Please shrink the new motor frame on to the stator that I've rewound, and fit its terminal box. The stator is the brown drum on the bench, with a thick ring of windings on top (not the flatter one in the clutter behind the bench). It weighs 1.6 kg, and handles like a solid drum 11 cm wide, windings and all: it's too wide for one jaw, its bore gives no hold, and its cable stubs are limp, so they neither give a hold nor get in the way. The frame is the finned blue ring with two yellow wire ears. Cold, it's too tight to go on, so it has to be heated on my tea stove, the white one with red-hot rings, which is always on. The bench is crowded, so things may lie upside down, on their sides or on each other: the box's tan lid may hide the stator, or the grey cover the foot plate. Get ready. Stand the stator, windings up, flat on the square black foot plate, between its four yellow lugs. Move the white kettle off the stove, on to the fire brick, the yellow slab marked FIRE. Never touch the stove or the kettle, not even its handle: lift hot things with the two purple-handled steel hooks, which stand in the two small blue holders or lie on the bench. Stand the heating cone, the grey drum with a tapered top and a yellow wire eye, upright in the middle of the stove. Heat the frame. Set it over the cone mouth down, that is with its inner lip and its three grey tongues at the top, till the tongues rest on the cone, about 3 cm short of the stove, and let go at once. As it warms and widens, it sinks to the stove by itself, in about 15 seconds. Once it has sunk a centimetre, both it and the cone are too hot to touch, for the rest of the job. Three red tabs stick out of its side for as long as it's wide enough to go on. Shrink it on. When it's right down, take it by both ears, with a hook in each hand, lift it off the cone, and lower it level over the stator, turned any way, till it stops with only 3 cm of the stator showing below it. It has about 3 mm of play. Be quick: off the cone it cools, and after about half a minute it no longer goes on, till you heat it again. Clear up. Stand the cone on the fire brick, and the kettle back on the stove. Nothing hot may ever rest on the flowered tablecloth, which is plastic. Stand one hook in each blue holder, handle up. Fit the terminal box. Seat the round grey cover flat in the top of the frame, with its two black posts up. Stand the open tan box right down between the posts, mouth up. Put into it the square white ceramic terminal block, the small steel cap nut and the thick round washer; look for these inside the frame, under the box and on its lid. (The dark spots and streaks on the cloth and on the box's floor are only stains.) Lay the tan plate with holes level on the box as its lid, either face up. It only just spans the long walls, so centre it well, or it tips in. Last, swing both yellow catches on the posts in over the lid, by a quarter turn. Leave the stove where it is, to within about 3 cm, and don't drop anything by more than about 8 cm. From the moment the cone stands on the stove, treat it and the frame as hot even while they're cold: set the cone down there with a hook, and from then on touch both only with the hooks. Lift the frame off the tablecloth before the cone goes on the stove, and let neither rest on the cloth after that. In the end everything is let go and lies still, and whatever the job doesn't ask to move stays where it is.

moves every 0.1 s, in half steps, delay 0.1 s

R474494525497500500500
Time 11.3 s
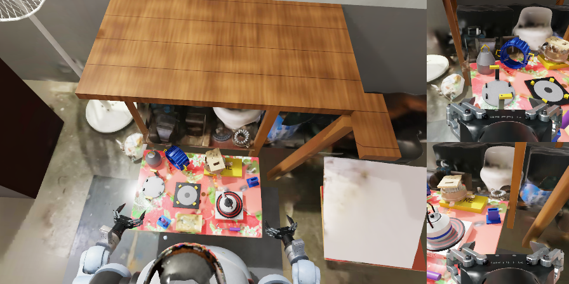C564 R578803297483556581598499521104e573728156 L414802310527556578595496470104e401726166

R447486553494498499500
R413472587494494499500
R401472601493494498500
R390474610494494499500
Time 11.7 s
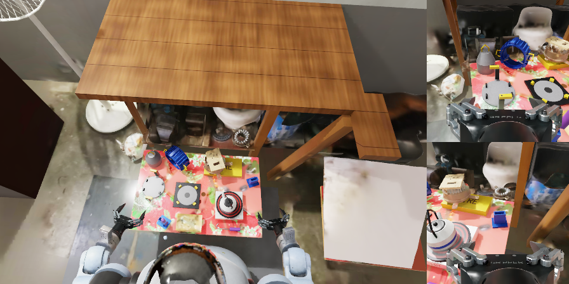C564 R568803308483562577598500522104e574735164 L414802310527556578595496470104e401726166

R390480610494496499500
R390486610494496499500
R390488610494494499500e655502681
R398498604491492495500e667476717
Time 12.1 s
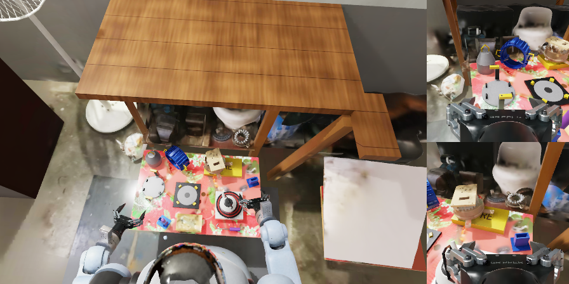C564 R546799329481565574597502523104e579748188 L414802310527556578595496470104e401726166

R401508601487492493500e607478731
R399504605490492493500
R402506606491494495500
R401510607492494496500
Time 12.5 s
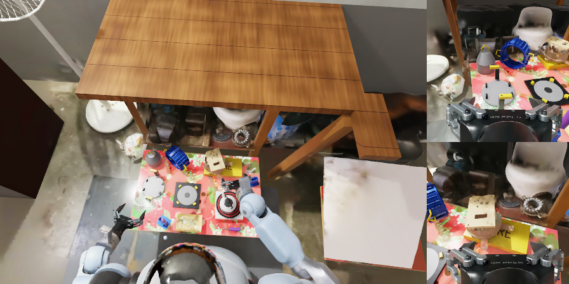C564 R525800349480572567596502527104e597745228 L414802310527556578595496470104e401726166

R406514608492496496500
R440524579495498496500e459480617
R472530555e477478575
R498528524
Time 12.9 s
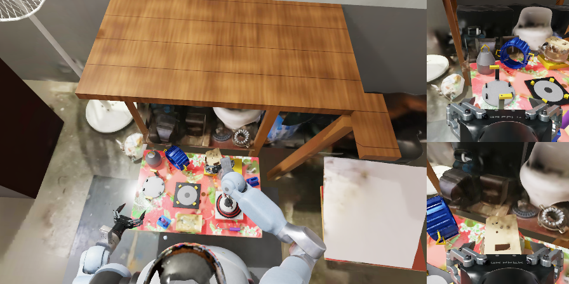C564 R509803367479575563596502529104e589744256 L414802310527556578595496470104e401726166

R497510510
hold
hold
hold
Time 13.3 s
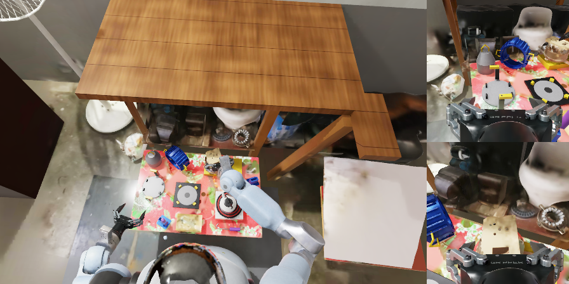C564 R509805369480575563596501529104e588742259 L414802310527556578595496470104e401726166

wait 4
R494518512499498498500
R490536523
R496532521
R503520510e507472532
R502506506e514472527
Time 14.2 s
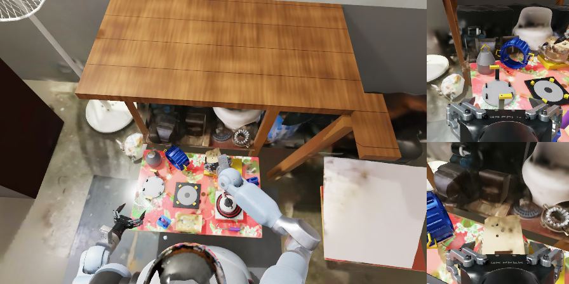C564 R506810372479576562595502530104e586742262 L414802310527556578595496470104e401726166

R510500507
R507502502499500498460
R506502501499500498460
R506500501500500500460
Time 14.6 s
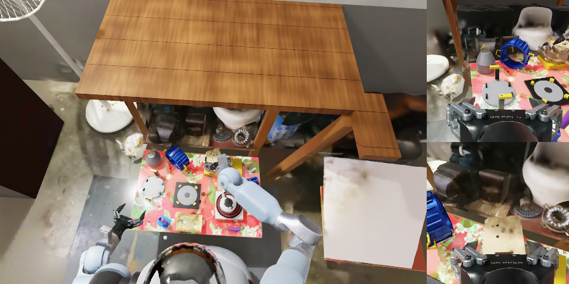C564 R506811373480576562595501530087e587739265 L414802310527556578595496470104e401726166

R504500499500500500460
R504500499500500500460
R500500500500500500460
R500478500
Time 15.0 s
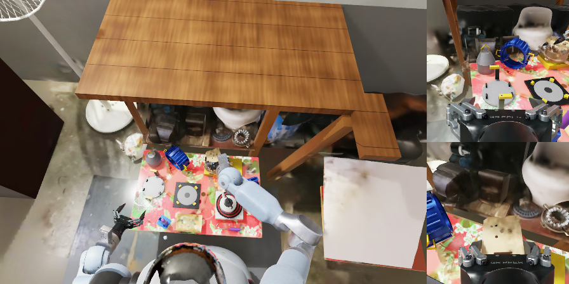C564 R507811373480576562595501530078e588739265 L414802310527556578595496470104e401726166

R500454500
R529432478501504502490
R560426456503506500490e576452474
R579442429500508500490e594440458
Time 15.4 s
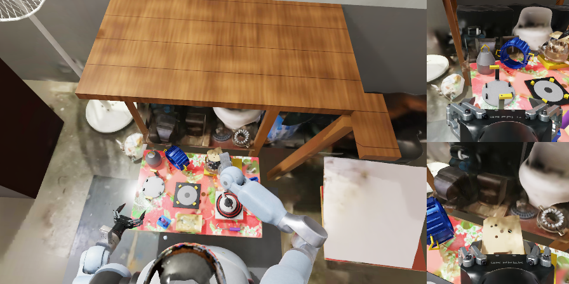C564 R511802369481576562596501528079e593737263 L414802310527556578595496470104e401726166

R576450421502506499490
R569470409501506502490
R571488402500508503490
R570502398498508501490e567444423
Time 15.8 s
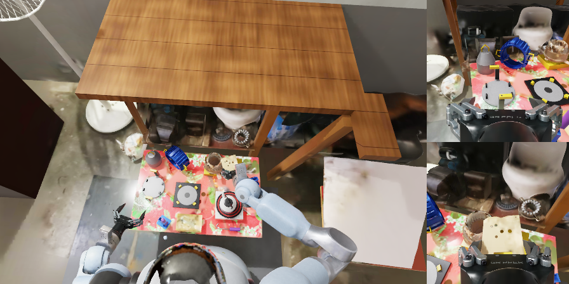C564 R528795353485576563598501522079e610726251 L414802310527556578595496470104e401726166

R566510396500508500490e559438426
R560526391499508498490
R555534387497508500490
R551542390498508501490
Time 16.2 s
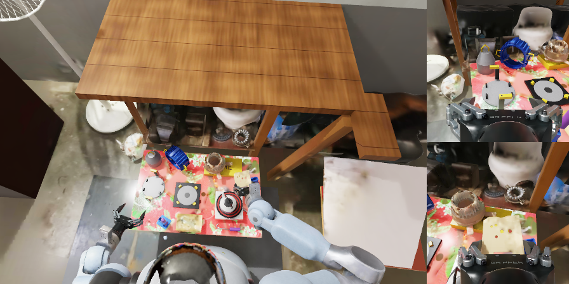C564 R543798334490576565599500515079e621715235 L414802310527556578595496470104e401726166

R549548389498506501490
R541564390496506501490
R539572394497508500490
R533584402497508500490e499504460
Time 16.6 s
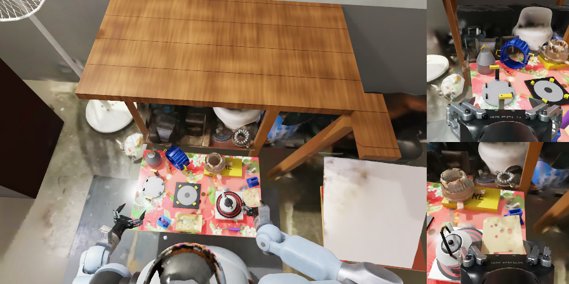C564 R552808314493575566600501509079e626707224 L414802310527556578595496470104e401726166

R532596404496506498490e494518462
R527600414497506500490
R524602416497506500490
R516586445
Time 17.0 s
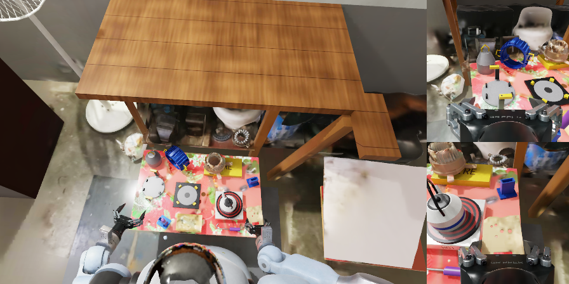C564 R558825296496575566600501505079e624710218 L414802310527556578595496470104e401726166

R508568474
R506532498
R505514496
hold
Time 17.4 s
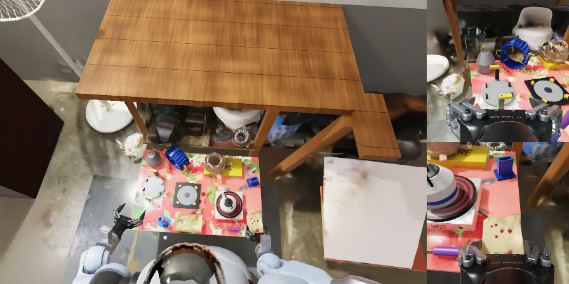C564 R559836291497576565600500504079e622716217 L414802310527556578595496470104e401726166

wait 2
R496508501497500500490
R494518502
R494518505
R500514503
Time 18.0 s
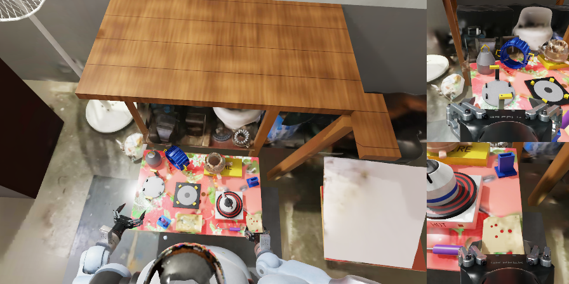C564 R558838291497577564600500504079e621717217 L414802310527556578595496470104e401726166

R501508502499500498516
R501504502497500500516
R500502500498500501514
R500498503500500500505
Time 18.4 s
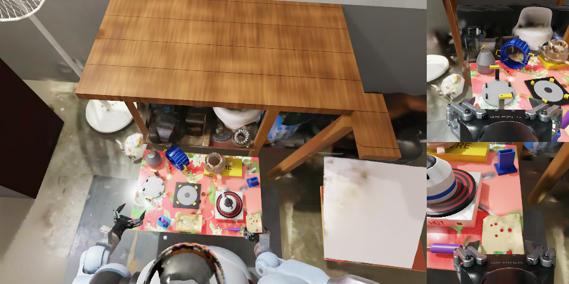C564 R558840291497578563600500504091e621718217 L414802310527556578595496470104e401726166

hold
hold
hold
hold
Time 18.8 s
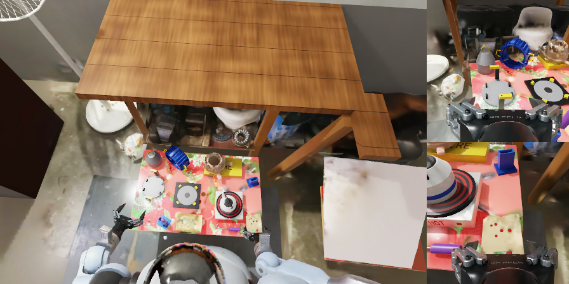C564 R558839291498578563600500504093e621717217 L414802310527556578595496470104e400727167

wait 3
R500484487 L527502522497510502500
R500466474 L556504543495522506500
R487442490498476501500 L588498571495534509500
R472424516495454504500 L603500582492540509500
R472410559498440504510 L610498590493544508500
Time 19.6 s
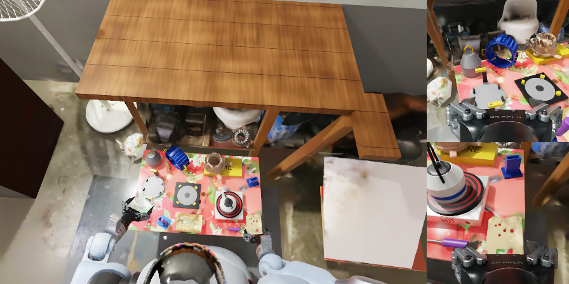C564 R557831289490579561599501516093e624710217 L426804319536562570589499455104e393732179

R462410582499430506510 L607500589495544506500
R464416604502428506507 L604502589495542506500
R465424615506430505500 L604504589496542508500
R468438626510436507500 L604504589498542504500
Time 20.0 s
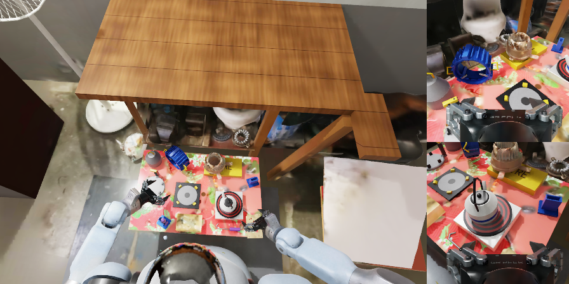C564 R548815302458578545578506562103e628697222 L448804336552567553571499430104e383742209

R463450629512440509500 L602504590498542504500
R464460634512448509500e468584573 L599506593498542504500e525510677
R465462635512456509500e456586587 L604502592498544501500e545502677
R463470635510468510500 L601506592500544500500
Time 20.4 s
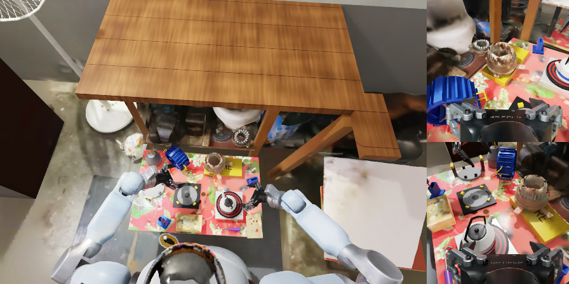C564 R539805325436572527543505590103e624708235 L470805353565569533546499411104e387746243

R461476636509476508500 L601504592499542498500
R460494635508482507500 L596514585499538498500
R459512630506486505500 L592522583500534497500
R462540618502492503500 L558538549497518500500
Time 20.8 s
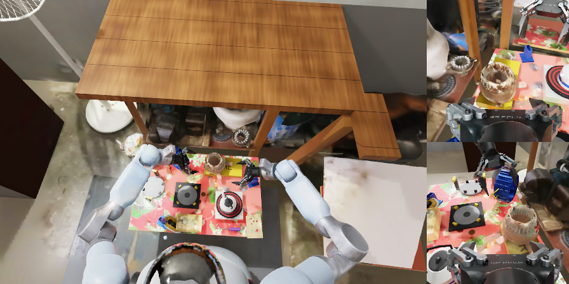C564 R529801350427566518525501597103e611720257 L492807369573567512518499402104e402744273

R463556609 L526544523
R476562564 L500536503
R488554524 L503512500
R504536502
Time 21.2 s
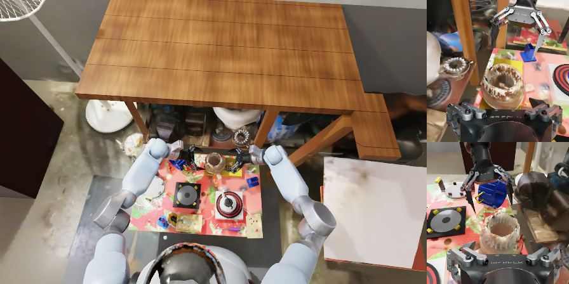C564 R521809368426565517522500597103e594726274 L498813374573568508513497401104e413742283

R500518497e487514500
R500506497e493510498
R496502498
R498502497
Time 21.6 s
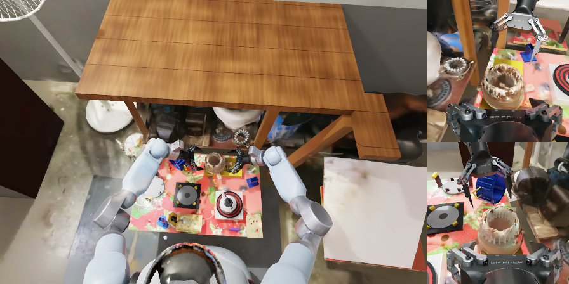C564 R521812368427566517523500597103e592728274 L498813374573568508513498401104e413742283

R496502498
R498502497
hold
hold
hold
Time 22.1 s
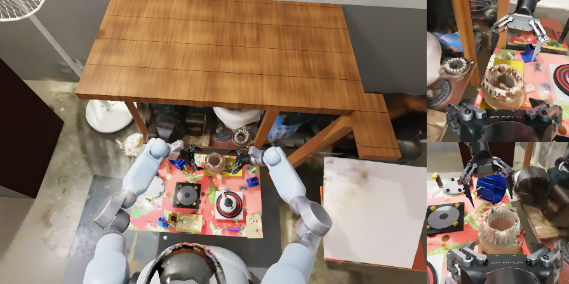C564 R521812368426565517523500597103e591728275 L498813374573568508513498401104e414741283

hold
R492512503498490491500 L507514500500508507500
R483524508497482482500 L514526499501514517500
R471524515500486487500 L527528499498512514500
R476528511500494493500 L528528501498506507500
R490532503 L519528498
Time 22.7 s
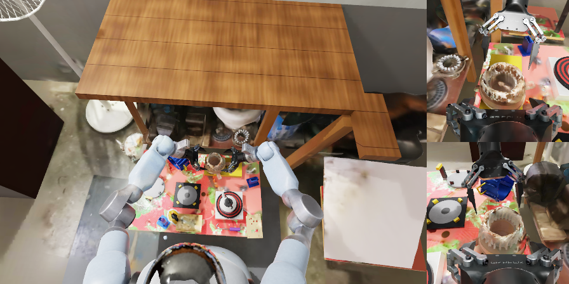C564 R516817369430571510514500599103e585727281 L502817374568573503506499400104e419739288

R488520504 L512522499
R496508505502500499460 L503510500500498500460
R501504504500500500460 L500504500500500500460
R501502502500500500466 L499502498500500500466
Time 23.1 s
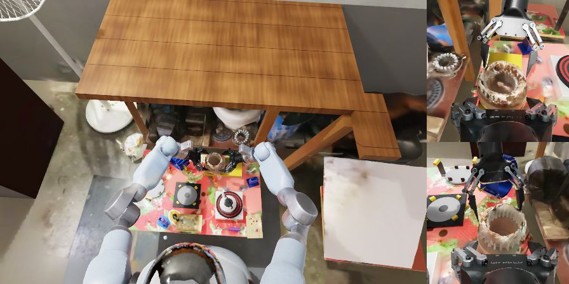C564 R515820369431572509514501599093e581728282 L504820374568574503506498400092e422739289

R500502500500500500467 L502502499500500500472
R497500500500500500467 L503502500500500500472
R497500500500500500467 L503502500500500500472
R493496500 L507496500
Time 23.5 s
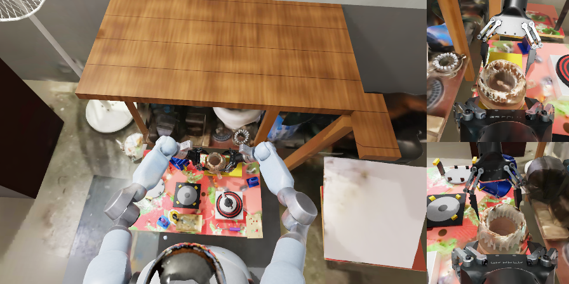C564 R515820369431572509514500599093e581728283 L504820374568574502505498400088e422739289

R487490500 L514490499
R483486501 L518488501
R478484501 L523484500
R478472501 L523472500e489492506
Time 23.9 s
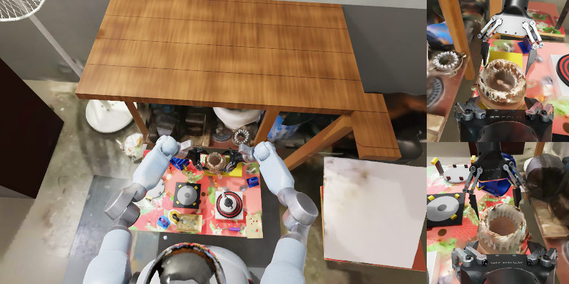C564 R515820369432573510515501599093e582727282 L504820374566575502506498400087e422739289

R478458501 L523458500e484490505
R463448491504494505490 L509448488502500496490
R448442482505492506490 L495442481504498495490
R427454458503488508490 L476458456502494493477
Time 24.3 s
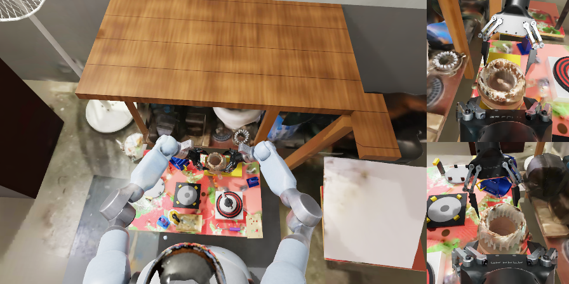C564 R515817367434574509515501599093e585727281 L503817372565576503508497400083e417739287

R412468439503486508490 L461472436502492493478
R404476428503486508490 L454480427502492493479
R404474428502484506490 L457480427504494495490
R405472429502484506490e499524478 L458478429504492495490
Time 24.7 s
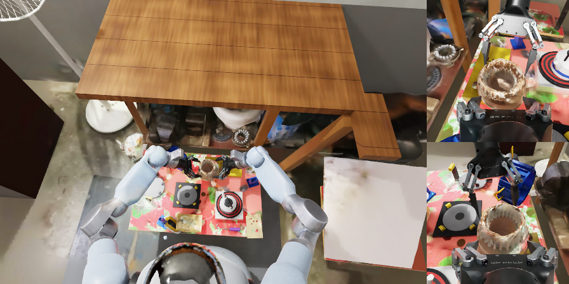C564 R504815356433574505509501600093e589729276 L491815360565575507514498401081e401742273

R405472429502484509490e496526478 L458476429502492493490
R403472426502486509490 L457476427501492494490
R404470428502486509490 L456476430504492495490
R404472425502484509490 L458476429502494493490
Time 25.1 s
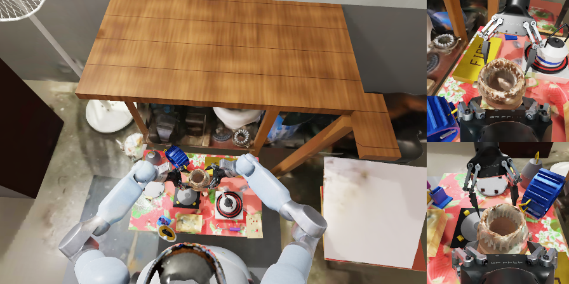C564 R492815342433575501502501600093e590732272 L478815345564576512521498402080e386742257

R406474424502484509490 L459478428502494493490
R418484439502488509490 L473488445504494495490
R432492454502490509490 L486498463502496496490
R450496475500492507490 L505502484502500493490
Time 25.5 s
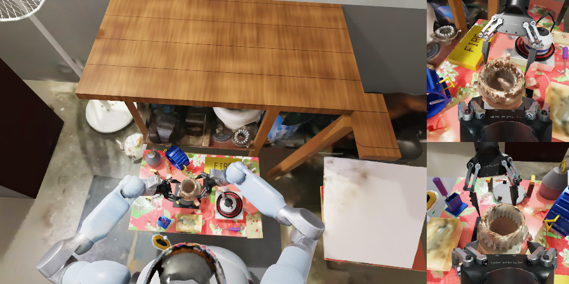C564 R481817331433574497496501600093e589735270 L468817333563576516527498404078e377738243

R459494486502494509490 L515500496502502493490
R465486494502496509490 L521492504502502493490
R467480493502496509490 L522486503502502493490
R466474496502494509490 L522480506502502493490
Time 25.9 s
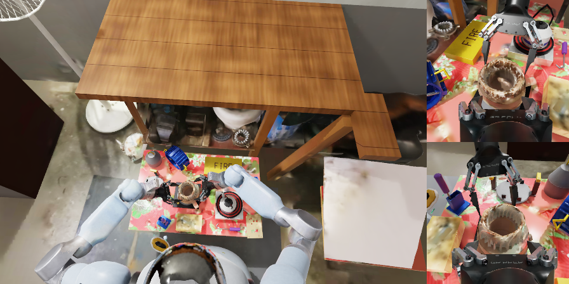C564 R480820329433574496495501600093e587736269 L466820331563576516527498404077e376738241

R466474496502494509490 L522480506502502493490
R466472496500496507490 L522478506502502493490
R466472496500496507490 L522478506502502493490
R466472496502496509490 L522478506502502493490
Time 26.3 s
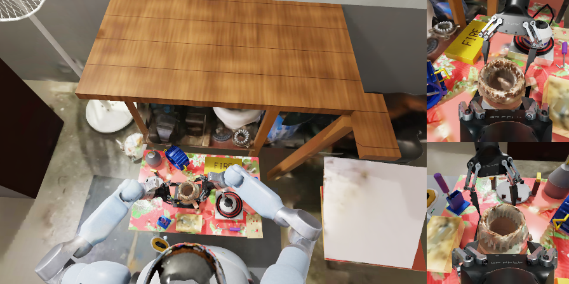C564 R480820329433574496495501600093e587737269 L466820331563576516527498404077e376738241

R466472496502494509490 L522478506502502493490
R466472496502494509490 L522478506502502493490
R466472496502496509490 L522478506502502493490
R465472494502496509490 L522478506502502493490
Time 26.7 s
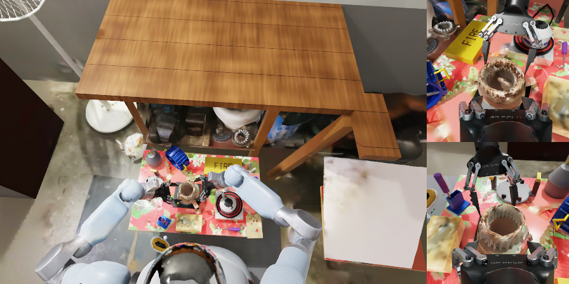C564 R480820329433574496495501600093e587737269 L466820331563576516527498404077e376738241

R465472494502496509490 L522478506502502493490
R466472496502496509490 L522478506502502493490
R500500500500500500490 L500500500500500500490
hold
R497496500 L501496502
R490486503 L504492505502500499492
R490486503 L504492505502500499492
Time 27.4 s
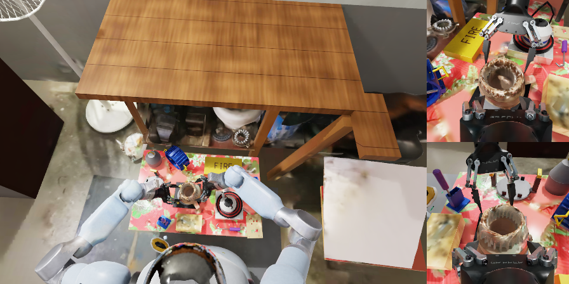C564 R481822329434575496496502600092e587737269 L466821330563576516527497404068e376738241

R484482502 L504486505502500499492
R481476502 L505482506
R474476502 L499482506
R467476500 L494484505500500497504
R466478501 L494488505
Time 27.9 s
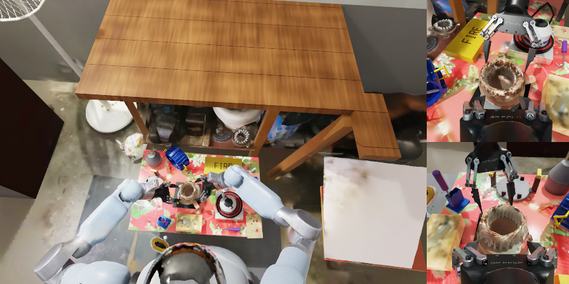C564 R480821329435576496496502600092e587737269 L465820330562577516528497404067e375737241

R469480499 L498490504
R474482500 L502492503
R476482498 L504492502
R477482500 L507492502
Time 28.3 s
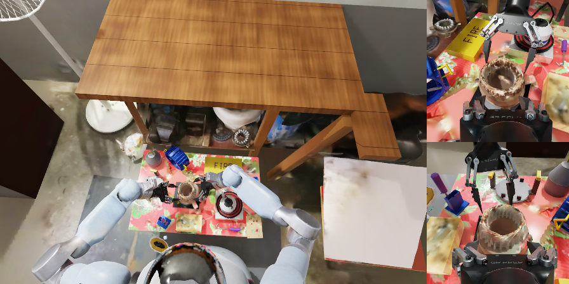C564 R479821329435576496497502600092e586737270 L463819331562577516528497404066e375736240

R477482500 L507492502
R479482499 L507492502
R479482499 L507492502
R479482499 L507492502
R479482499 L507492502
R479482499 L507492502
R479482499 L507492502
R479482499 L507492502
R479482499 L507492502
R479482499 L507492502
R475486497 L504496499
R472488494 L500500497
R472496494 L500506497
R475504494 L505514496
R479502496 L507512500
R481500495 L510510500
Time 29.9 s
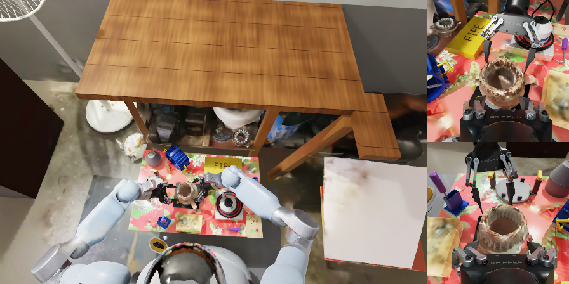C564 R478823329434575496496502600092e585738270 L462821331563576516528498404066e375736240

R484500495 L508512497
R485504494 L505516496
R500500500500500500490 L500500500
R500500500 L500500500
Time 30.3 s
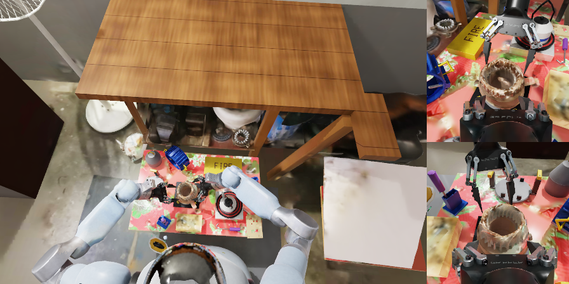C564 R478823329434575497496501600092e585738270 L462821331563576516528498404066e375736240

L506490501
L506492501
R497498500 L504494502
R494496499 L501496502
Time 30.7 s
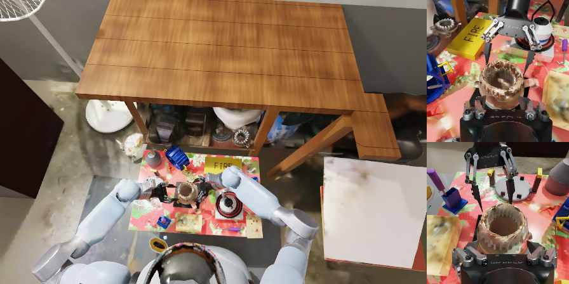C564 R478824329434575497497502600092e585738270 L462821331563576516528497404064e375736240

R494496499 L501496502
R494496499501500502514 L501496502503500500539
R494496499501500502512 L501496502503500500539
R497496500501500502511 L498504497500500500530
